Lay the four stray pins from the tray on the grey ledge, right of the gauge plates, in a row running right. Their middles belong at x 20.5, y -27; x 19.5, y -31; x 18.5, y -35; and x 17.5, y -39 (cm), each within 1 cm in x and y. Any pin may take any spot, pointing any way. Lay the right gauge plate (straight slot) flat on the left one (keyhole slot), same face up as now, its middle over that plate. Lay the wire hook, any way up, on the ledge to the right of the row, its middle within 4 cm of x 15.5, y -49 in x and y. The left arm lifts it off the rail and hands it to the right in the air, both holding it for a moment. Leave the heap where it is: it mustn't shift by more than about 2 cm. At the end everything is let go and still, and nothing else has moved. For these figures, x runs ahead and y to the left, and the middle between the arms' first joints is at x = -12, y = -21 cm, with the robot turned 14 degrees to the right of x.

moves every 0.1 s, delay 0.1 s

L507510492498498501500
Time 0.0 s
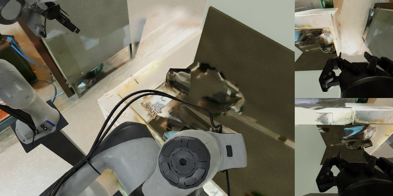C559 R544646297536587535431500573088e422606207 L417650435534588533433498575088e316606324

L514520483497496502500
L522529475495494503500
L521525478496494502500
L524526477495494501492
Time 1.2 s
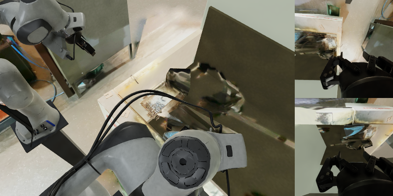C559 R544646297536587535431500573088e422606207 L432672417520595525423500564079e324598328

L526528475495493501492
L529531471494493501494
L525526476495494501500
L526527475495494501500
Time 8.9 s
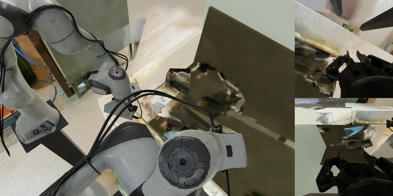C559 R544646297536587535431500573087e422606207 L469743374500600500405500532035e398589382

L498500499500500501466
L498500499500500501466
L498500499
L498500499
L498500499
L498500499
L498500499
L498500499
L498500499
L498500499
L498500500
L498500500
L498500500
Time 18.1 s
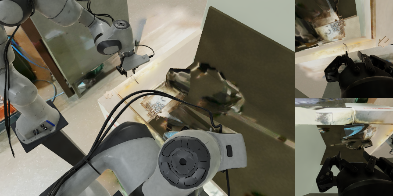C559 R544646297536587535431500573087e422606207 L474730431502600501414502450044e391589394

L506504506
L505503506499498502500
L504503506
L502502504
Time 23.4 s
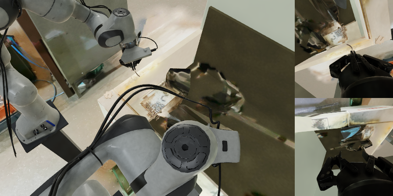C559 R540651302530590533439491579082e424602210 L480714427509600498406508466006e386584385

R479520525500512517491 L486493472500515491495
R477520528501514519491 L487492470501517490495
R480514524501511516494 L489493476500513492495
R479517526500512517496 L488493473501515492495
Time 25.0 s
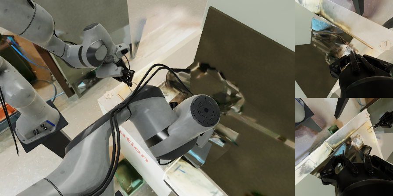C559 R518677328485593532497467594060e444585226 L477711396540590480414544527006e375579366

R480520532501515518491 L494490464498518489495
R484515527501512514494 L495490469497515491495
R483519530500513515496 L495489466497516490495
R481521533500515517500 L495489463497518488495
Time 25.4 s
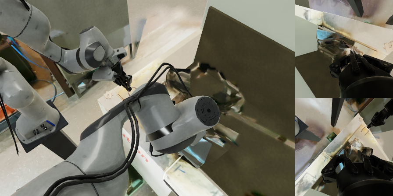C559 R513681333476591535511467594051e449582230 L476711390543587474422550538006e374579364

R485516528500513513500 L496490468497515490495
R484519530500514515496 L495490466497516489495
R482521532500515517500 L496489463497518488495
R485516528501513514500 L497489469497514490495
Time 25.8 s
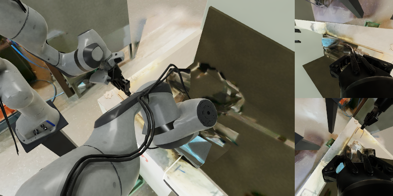C559 R507688341466585540529469591042e456580236 L475710381546582465436557551006e372579362

R484521529500512513496 L497489469497514490495
R483524531500512513500 L497488468497514489495
R481525532500513513500 L497488468497515489495
R482526530499510511500 L496489470497513490495
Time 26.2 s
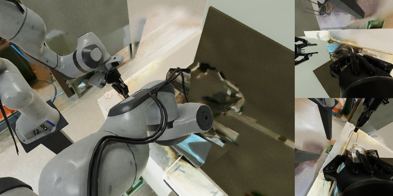C559 R502693347460580544540472587038e461579241 L475710375546578459447562558006e371579362

R485524526499507507500 L497489474497511491495
R488520523499505504500 L498489478497509492495
R491516520500504503500 L498489480497507493495
R492513517500503502500 L498490482497506494495
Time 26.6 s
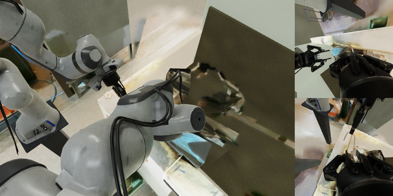C559 R498700352457578546548477584038e467578248 L475709370546575454458565563006e370579362

R494510515 L498490484497505495495
R496509513 L498490485497504496495
R496508512501502500500 L498490486497503496495
R496507512 L498490486496503496495
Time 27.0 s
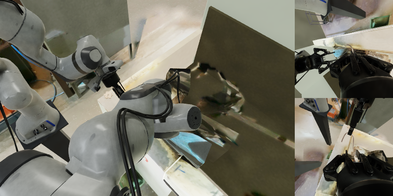C559 R496704355456577546550479584038e469578252 L474709368546574451463566565006e370579362

R495507512 L498490486496503496495
R496506510 L499490487497503496495
R497504509 L499491489497502496495
R499502507 L499491489497501497495
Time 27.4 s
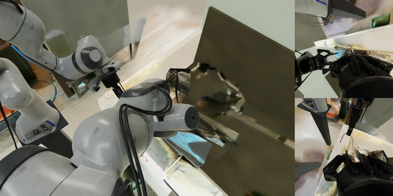C559 R495705357456577546551479583038e470578254 L474709367546573450466567566006e370579362

R500501506 L499491490497501497495
R500500506 L499491490497500497495
R500500506 L499491490497500497495
R500500506 L499491490497500498495
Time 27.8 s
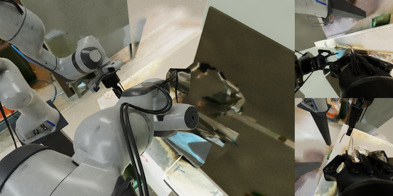C559 R494706357456577546551479583038e471578255 L474709366546573450466567566006e370579362

R500500506 L499491491497500498495
R500500505 L499491491497500498495
R499500504 L499491491497500498495
R499500503 L499491491497500498495
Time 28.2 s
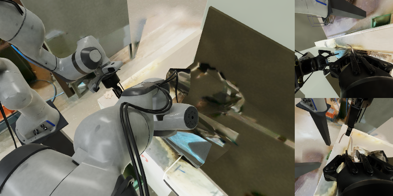C559 R495706358456577547551478583038e471578255 L474709366546573450466567566006e370579361

R499500502 L499491491497500498495
L499492493497500498495
L498494495
L498496498
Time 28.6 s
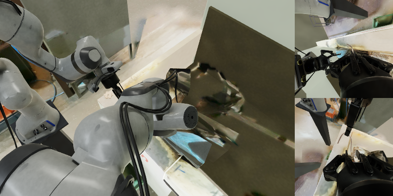C559 R494706358457577547551478583038e471578255 L474707364547571448467569565006e369578361

L499498499
hold
hold
hold
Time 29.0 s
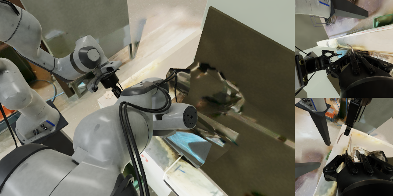C559 R494706358457577547551478583038e471578255 L474707364547571448468569564006e368578360

hold
R495508506505502500495
R490514511508503499495
R488517511508503498500
R488520507505502498500
R490518506504501498500
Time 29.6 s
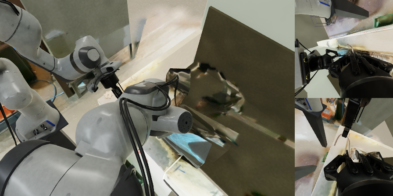C559 R492708362459573555554471579033e472579258 L474707364547571447468570564006e368578360

R492514505503501498500
R494511505503501498500
R497507504
R498505505
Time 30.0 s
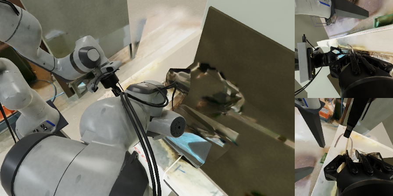C559 R489713364461572558554468577033e473579262 L474707364547571447468570564006e368578360

R498504506
R498505507
R497506508
R498505506
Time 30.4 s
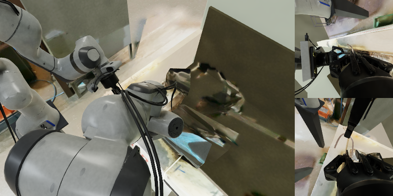C559 R488715365461571558554467577033e474580264 L474707364547571447468570564006e368578360

R499503505
R501501503
R501499503
R501498502
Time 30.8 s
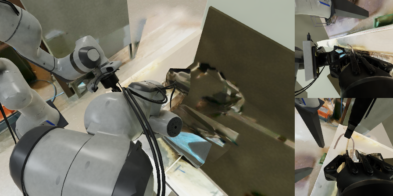C559 R487716366461572558554467577033e475580266 L474707364547571447468570564006e368578360

R501498502500500500467
R501498501500500500467
R501499501500500500470
R501499501500500500480
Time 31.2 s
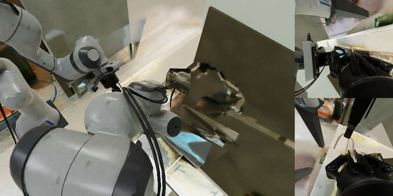C559 R488716366461572558554467577010e475580266 L474707364547571447468570564006e368578360

R501499501500500500490
R501499501500500500495
R501499501500500500495
R501499500500500500495
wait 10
L500500500501500500519
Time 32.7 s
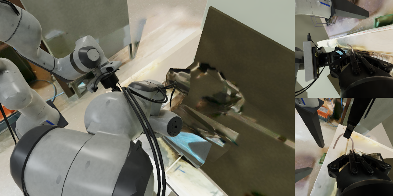C559 R488716366461571558554467577005e475580266 L474707364547570447468570564006e368578360

L500500500501500500519
L500500500500500500517
L500501500500500500507
hold
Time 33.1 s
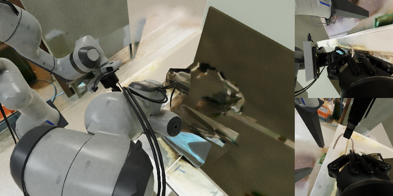C559 R488716366461571558554467577005e475580266 L474706364548570447468570564024e368578360

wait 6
L494491509501501501500
L487482519502502501500
L482473527502502501500
R509503489494500496495 L491480532506507503500
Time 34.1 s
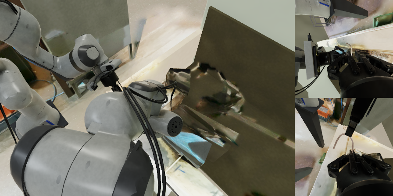C559 R488716366461572558554467577005e475580266 L473704368547571448469569566024e367578360

R519507477487500492495 L500492534511511506500
R517506478488500493495 L505499523509510506500
R519506473487501491495 L516508523510511507500
R521507466485501490495 L523516526512513508500
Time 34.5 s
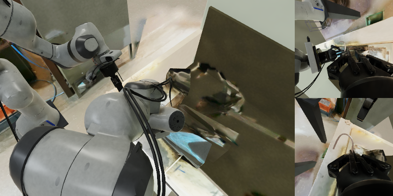C559 R493718362466579550551471581005e475580265 L472701376542577451474561575024e365578359

R516507470487501492495 L521517523510510507500
R517507467486501491495 L527521526511511507500
R520508464484501490495 L530524529512513507500
R515507469487501492495 L526520523510510507500
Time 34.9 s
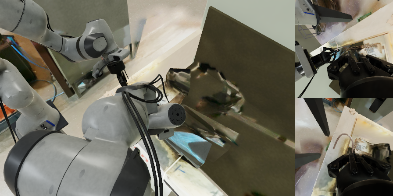C559 R501720354475590536548479585005e474580263 L477705384530586458482548586024e373579366

R517508467486501491495 L530521525511511507500
R520510463484501489495 L532523528512512507500
R515508469487501491495 L527519523510510506500
R516510468487501491495 L530523524510510505500
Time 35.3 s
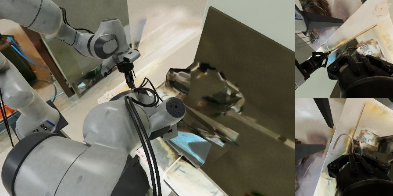C559 R507722346484596524546486588005e473579261 L482709390522591465490538592024e381581373

R516511467486501491495 L532527525511511506500
R514511470487501491495 L529526522510510505500
R512516470488501493495 L532531519509510505500
R510521471489501494495 L534536518509510505500
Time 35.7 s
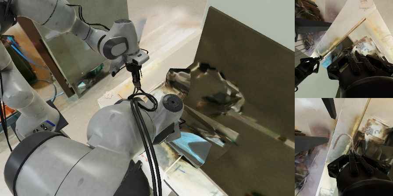C559 R514725339494599511546493589005e474579261 L488715397514595473500527596024e389584380

R509527470489500495495 L535540518510510506500
R506532476492500497495 L536545516508509506500
R502535482495500499495 L535549513507508506500
R498537487 L535551512506507505500
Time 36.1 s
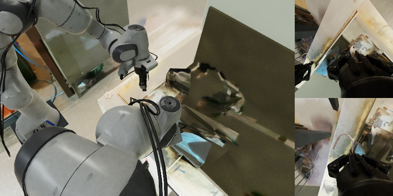C559 R518731331501600501546499589005e477580263 L497726401506598482511518598024e401591387

R496530491 L527540510505505504500
R495525494 L527541508504504504500
R496521495 L527542508505504504500
R497519496 L529545509505505504500
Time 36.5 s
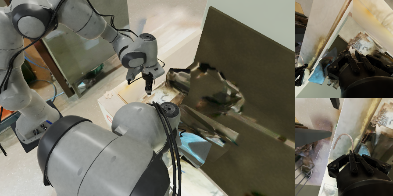C559 R518737329501600500546499589005e482582267 L502736402502599484515515598024e410599391

R498516496 L524537507504504504500
R498512496 L524541507504504504500
R498509496 L525543508505504505500
R498507497 L526547509506505505500
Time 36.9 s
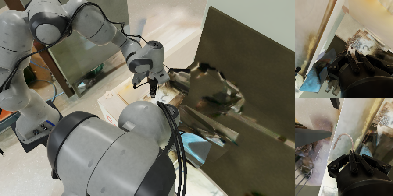C559 R518740329500600500546499589005e484583269 L508745403499599487520513597024e418607393

R499506497 L521539508505504505500
R499506497 L521541507505504506500
R498506497 L522543509505504506500
R498506497 L524546510506505507500
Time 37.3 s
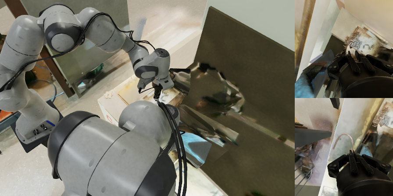C559 R518740329500600500546499589005e484583269 L513756404496600491525510596024e425616393

R498506497 L520538509505504506500
R498506497499500501517 L520541512505504506500
R498506497499500501517 L519543517505504506500
R498505498499500501515 L521547521506505506500
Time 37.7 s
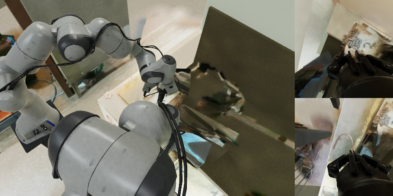C559 R518740328500600500546500589016e485583270 L519767406492600494529508595024e432629393

R499505498500500501506 L516539518505504505500
R499504498 L516540522504504505500
R499504498 L515541526504505505500
R499504498 L515544532504505505500
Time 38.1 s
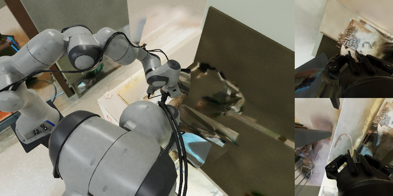C559 R518740329500600500546500589022e485583270 L523775409490599497531506595024e436639393

R498504498 L512536526504504504500
R498504498 L509542520503503503500
R498504498 L506547513503503503500
R498504498 L504540510503503503500
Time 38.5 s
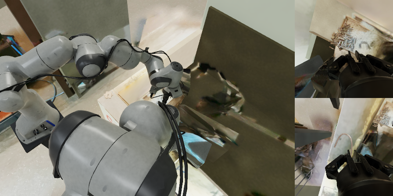C559 R518740329500600500546499589022e485583270 L526784415488599498534506594024e438651394

R499489497 L502530508503502503500
R500474496 L501518507502502503500
R500462496 L501509507502502503500
R505454488 L500505507502502503500
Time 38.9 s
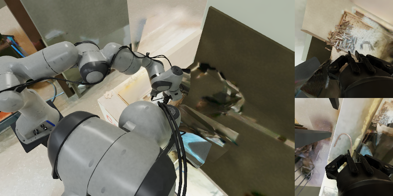C559 R519739329500600501548499588022e483582268 L527792416488599499534505594024e439660393

R509450480 L498504506502502503500
R510453475 L497506505502502503500
R515459467 L495507504502501503500
R517466462 L495507504502501503500
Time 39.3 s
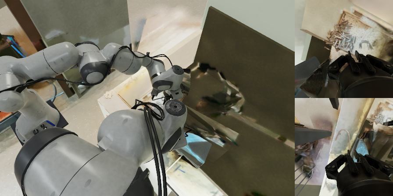C559 R524726325501600501548499588022e474579258 L528791416488599499535505594024e439660393

R518472460 L495507504502501503500
R518474459 L495507504502501503500
R518475460499498502500 L495507504502501503500
R517476462499497502500 L495507504502501503500
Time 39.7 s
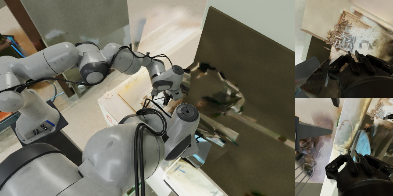C559 R532719315501600501548499588022e469578250 L527791416487599499535505594024e439661393

R518475461499497502500 L496507504502501502500
R518475461499497501500 L498505503
R518476463499497501500 L499503502
R511481472499497501500
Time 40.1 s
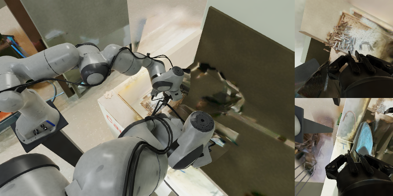C559 R540713306501600501549498587022e465578246 L526793417486599500536505593024e439662393

R508483476498497502500
R505485480498496502500
R506486481498496502500
R506487483499497502500
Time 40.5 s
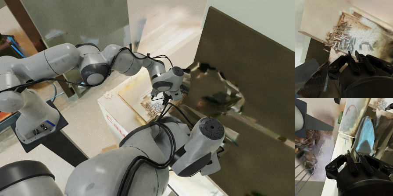C559 R544710300502600501548498588022e462578243 L527793417486599500536505593024e439662393

R505488484499497502500
R503489486499497502500
R502489488498497502500
R501489489498497502500
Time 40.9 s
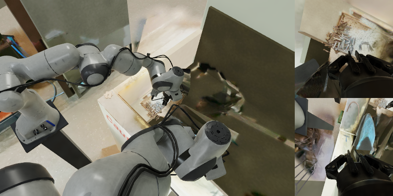C559 R546708298502600501549498587022e461578242 L526793417486599501536505593024e439662393

R502489489498497502500
R501490489499497502500
R500491491499497503500
R498493493499497503500
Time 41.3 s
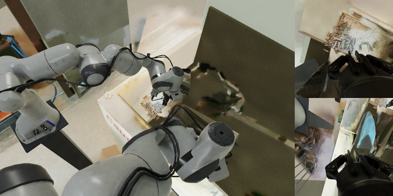C559 R548707296502600501549498587022e461578242 L526793417486599501536504593024e439662393

R496493494499497503500
R496494495499497502500
R495494496499497502500
R495494496499497502500
R495494496499497502500
R495494496499497502500
R495494496499497502500
